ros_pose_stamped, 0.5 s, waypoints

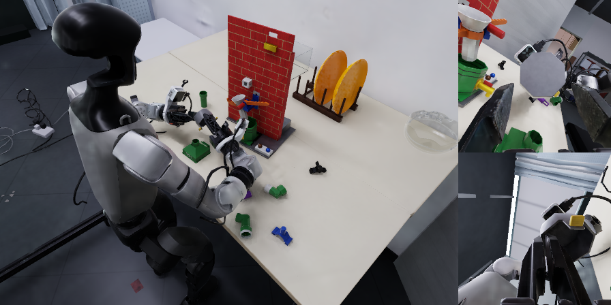R 254 22 145, 3 94 34, 20 32 -92, 2. L 248 62 121, 36 -91 21, -83 -22 51, 62. Camera -118 -534 683, 44 54 -72, 77 -64 0
right_pose: {position: {x: 0.2538, y: 0.0224, z: 0.1449}, orientation: {x: -0.574, y: -0.044, z: -0.092, w: 0.813}}
right_gripper: {position: 0.0017}
left_pose: {position: {x: 0.2478, y: 0.0624, z: 0.1209}, orientation: {x: 0.595, y: -0.199, z: 0.504, w: 0.594}}
left_gripper: {position: 0.0615}

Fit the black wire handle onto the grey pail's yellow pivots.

right_pose: {position: {x: 0.2538, y: 0.0224, z: 0.1448}, orientation: {x: -0.573, y: -0.044, z: -0.091, w: 0.813}}
right_gripper: {position: 0.0000}
left_pose: {position: {x: 0.2420, y: 0.0805, z: 0.1159}, orientation: {x: 0.597, y: -0.195, z: 0.505, w: 0.593}}
left_gripper: {position: 0.0612}
